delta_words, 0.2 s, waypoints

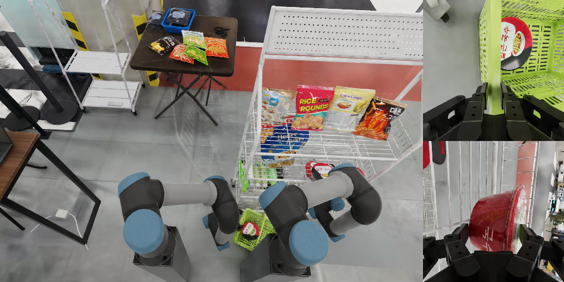R 717 1402 682, -1 52 85, -1 -85 52, 69. L 209 1661 409, 34 93 -17, 83 -38 -41, 17. Camera 1849, 2 83 56, 100 -2 0

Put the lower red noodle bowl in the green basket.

R left 1 down 1 near 1 tipaway 0 close 40 L right 0 tipaway 0 close 17
